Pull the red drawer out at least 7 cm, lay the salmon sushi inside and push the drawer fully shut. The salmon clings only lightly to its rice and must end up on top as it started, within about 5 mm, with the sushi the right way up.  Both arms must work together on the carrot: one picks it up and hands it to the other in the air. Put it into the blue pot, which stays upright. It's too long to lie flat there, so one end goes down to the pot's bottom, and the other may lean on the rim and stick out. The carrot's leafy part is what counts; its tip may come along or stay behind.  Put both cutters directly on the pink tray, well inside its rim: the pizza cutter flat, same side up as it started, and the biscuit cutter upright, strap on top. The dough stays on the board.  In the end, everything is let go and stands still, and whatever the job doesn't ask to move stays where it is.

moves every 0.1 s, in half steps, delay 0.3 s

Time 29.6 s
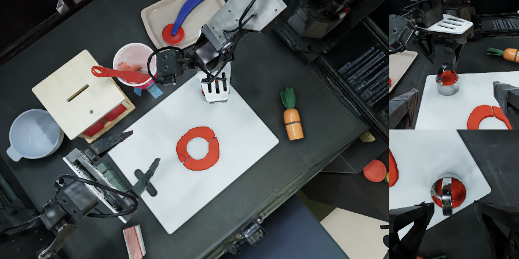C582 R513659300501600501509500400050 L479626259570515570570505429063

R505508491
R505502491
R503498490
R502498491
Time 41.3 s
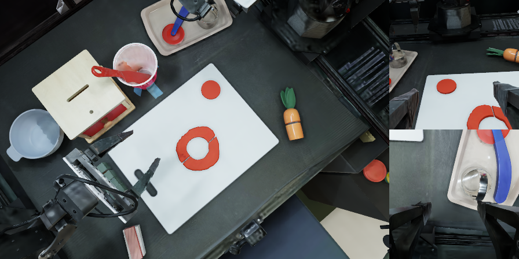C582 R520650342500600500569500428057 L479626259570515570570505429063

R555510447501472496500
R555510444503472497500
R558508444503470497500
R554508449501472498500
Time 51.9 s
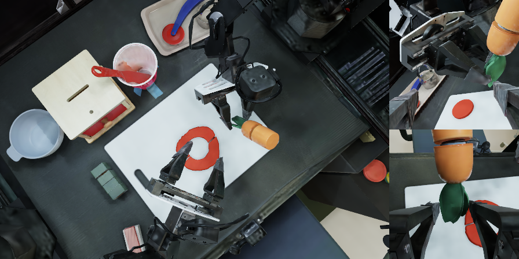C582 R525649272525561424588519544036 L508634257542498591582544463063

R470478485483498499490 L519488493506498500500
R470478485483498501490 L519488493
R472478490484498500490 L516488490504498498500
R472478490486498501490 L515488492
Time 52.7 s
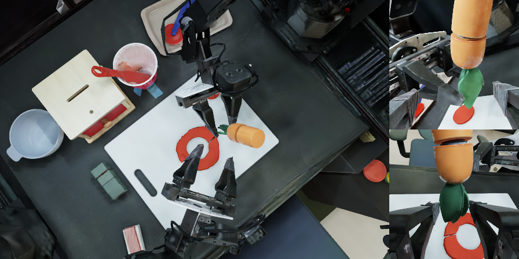C582 R518646267531546417585525546036 L513635257537494593582548470063

R485484496493500502490 L508486494
R488486498493502502490 L506486492
R490486499 L505486494
R489486501 L506484492
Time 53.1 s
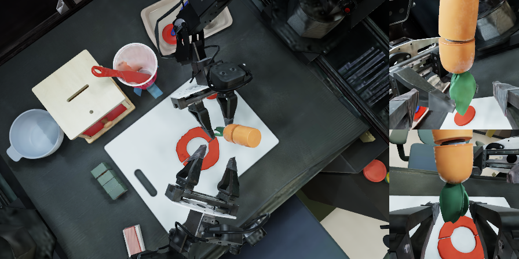C582 R516645266533543416585526546036 L514635257536493593582550472063

R490488499 L506484492
R490488499 L505486494
R493486499 L506484492
R492486501 L506484492
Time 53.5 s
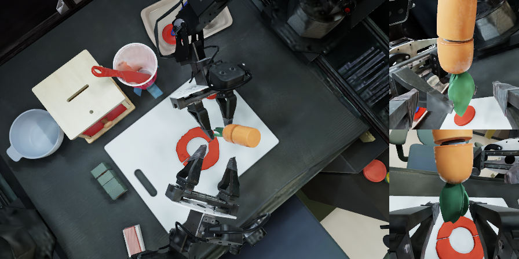C582 R516645266532542415585527546036 L514635257536493593582550472063

R493488499 L506484492
R492486501 L505486494
R492486501 L505486494
R492488501 L505486494
R490488499 L505486494
R492486501 L505486494
R492486501 L504488495
R492488501 L504488495
R492486501 L504486495
R492486501 L503486497
R492486501 L504486495
R492486501 L503488497
R492488501 L503488497
R493490499 L503488497
R494490498 L503488497
R494490498 L503488497
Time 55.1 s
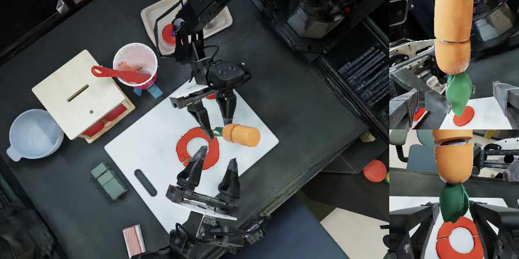C582 R516645266532542415585527546036 L514635256536493593582550472063

R496492499 L503488497
R496492499 L503488497
R494492498 L503488497
R494492498 L503488500
R494492498 L503490500
R497492497 L500494500
R496492499 L500496500
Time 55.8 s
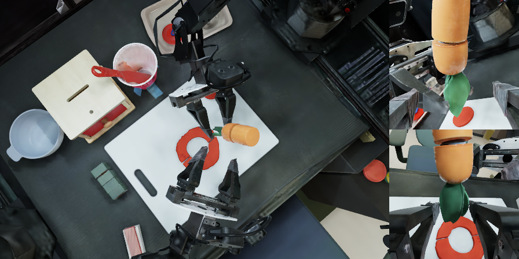C582 R515644266532541415585527545036 L514635256536492593582550472063

R496490499
R497492497
R496492499
R496492499
R497492497
R496492499
R496492499
R494492498
R496492499 L507494519
R496492499 L514490533
R496492499 L516490540
R494492498 L507496535
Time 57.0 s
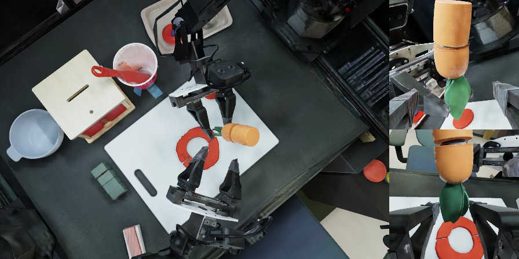C582 R515644266532541415585527545036 L515634256537492593582549472063

R494492498 L507498529
R496492499 L509500526
R496492499 L508500525
R494492498 L508504525
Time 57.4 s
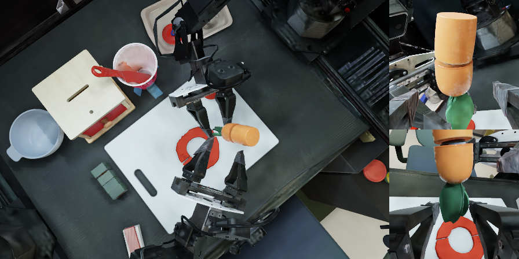C582 R515644266532541415585527545036 L517631260537492593583548471063

R496492499 L506506524
R497492497 L508508522
R496492499 L506510524
R494492498 L504514519
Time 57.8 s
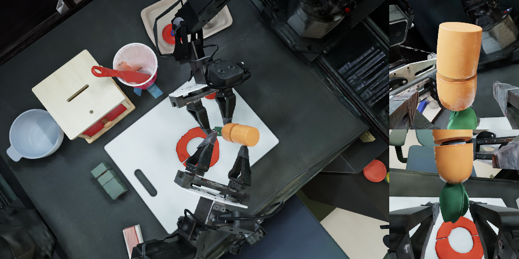C582 R515644266532541415585527545036 L519629263537491593583548471063

R496492499 L501516514
R496492499 L499516510
R496492499 L499516507
R496492499 L499516507
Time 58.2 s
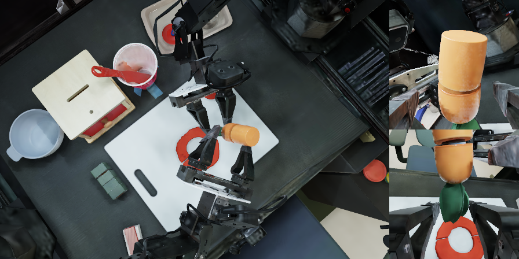C582 R515644266532541415585527545036 L520628265537491593583547471063

R496492499 L499516507
R496492499 L499516507
R496492499 L500516506
R496494499 L499512507
R496494499 L499510507
R498496499 L499504504
R498496499
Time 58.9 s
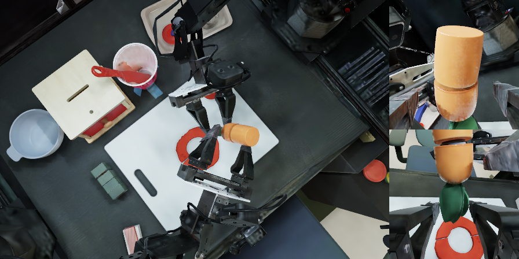C582 R515644266532541415585528545036 L520630266537492593583548471063

R498496499
R498496499
R498496499
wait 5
L500500500500500500460
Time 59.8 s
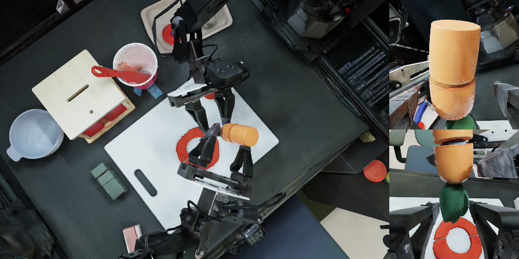C582 R514644266532541414585528545036 L520630267537492593582549472063

L500500500500500500460
L500500500500500500460
L501502498500502500464
L501502498500502500464
L501500498500502500464
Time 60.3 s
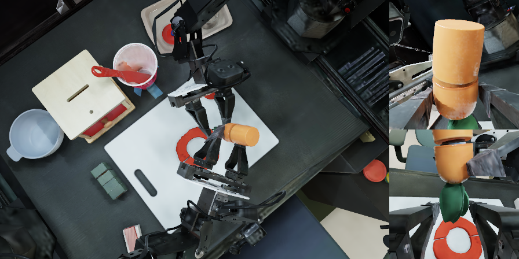C582 R515644266532541414584529545036 L520630267536492593583549472037

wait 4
R500500500501500498527
R500500500501500498527
R500500500500500500523
R502502501502498501505
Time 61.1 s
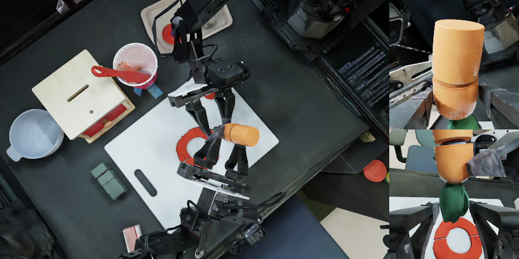C582 R515644266532541414585529545038 L520630267537492593582549472037

R503504503
R505504504
R505504504
R495492527
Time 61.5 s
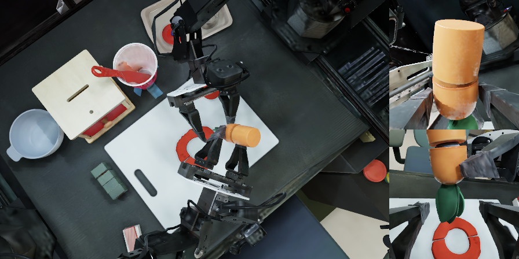C582 R514643266531540414585529544062 L520631267538492592582549471037

R485484555
R476474572
R482482555
R494492532 L470498495493494496490
R503500515 L440494494485488493490
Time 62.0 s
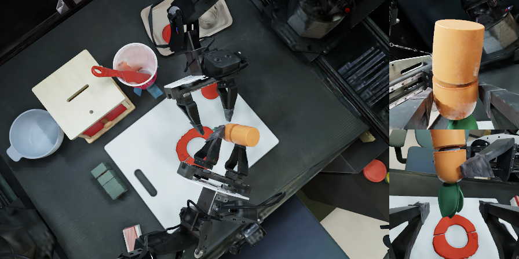C582 R513641269532540414585529545062 L520631267537492592582549471037

R504504511 L421486494481482489490
R502504510 L442484491485488493490
R502504510 L441488489485488493490
R501502511 L431490489482486490490
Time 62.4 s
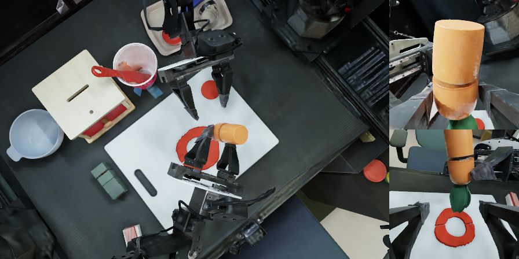C582 R510637276531540414585529544062 L513631267532496595585546473037

R501502511 L421490491481484489490
R499504510 L441492492485488493490
R499504510 L440496491485488496490
R501504511 L430498490482486493490
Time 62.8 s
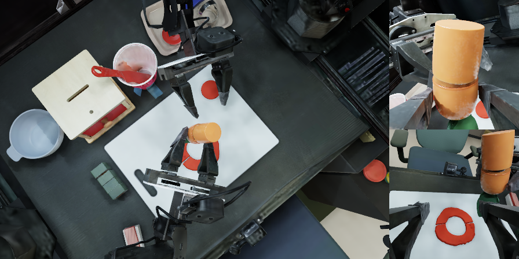C582 R510637277531540414585529544062 L501629266523505597589538477037

R501504511 L422496490481486492490
R501504511 L444496492485490493490
R502504510 L442498491484490494490
R501502511 L431500492481488495490
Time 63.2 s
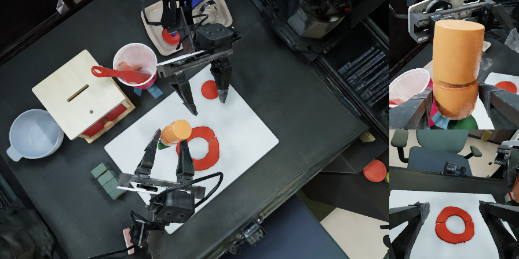C582 R509636278531540414585530544062 L489627265515514598593531482037

R500502513 L421500491480486493490
R499504510 L443502494485490496490
R499504510 L441504495486488498490
R501504511 L430506499483486499490
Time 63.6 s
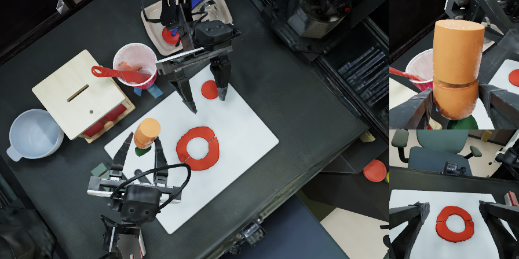C582 R509636279531540414585530544062 L478625263509522597596524486037

R500504513 L418506498480484496490
R501504511 L439506501484488497490
R502504510 L441510502483488499490
R501502511 L432516503480486499490
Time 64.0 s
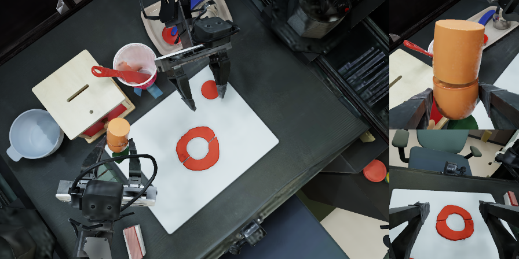C582 R509635281531540414585530544062 L465624261502532595598516492037

R501502511 L420516508479484498490
R499504510 L442516506484490500490
R499504510 L445520509484490500490
R499504510 L438524511483488499490
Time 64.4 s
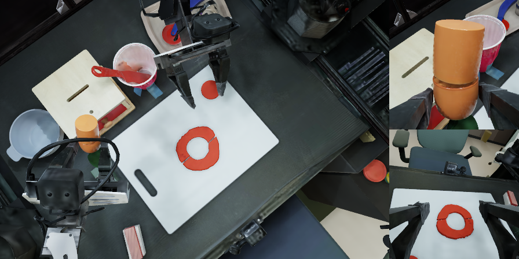C582 R508635282531540414585530544062 L454624261497541591599511499037

R501504511 L423528516480484496490
R502506510 L446524512483490499490
R501504511 L446526515483490499490
R501504511 L440532518480490499490
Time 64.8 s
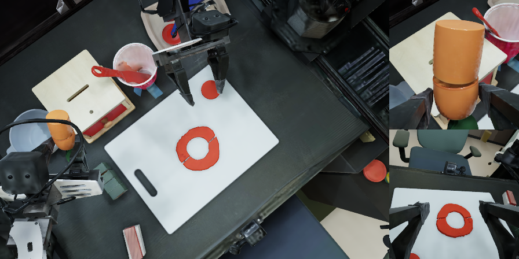C582 R508634283531540414585530544062 L441626263491551585600506507037

R501502511 L428536523479484498490
R502504510 L448530519483488499490
R502504510 L449532517483490499490
R501504511 L443536518480490496490
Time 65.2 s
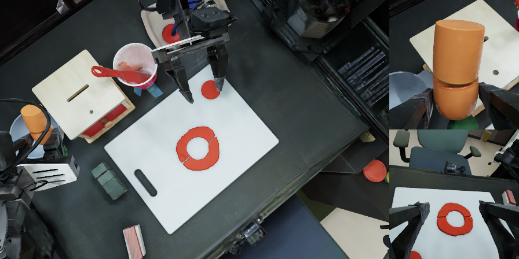C582 R507634284531540414585530544062 L431628265487559580599503514037

R500502513 L430538524478486495490
R499504510 L446530520483488496490
R501504511 L452540520483490496490
R501504511 L452552520480490496490
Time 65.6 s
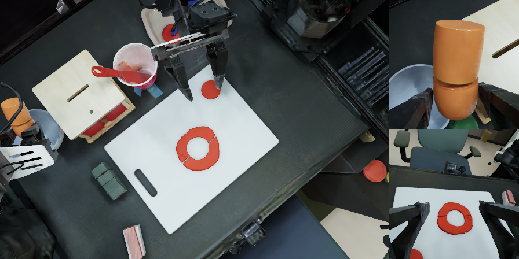C582 R507633285531540414585530544062 L418632268483569571597500523037

R500504513 L441558523478486495490
R500502513 L459572521484492497490
R500502513 L480584517490498499490
R501504511 L494584513494504500490
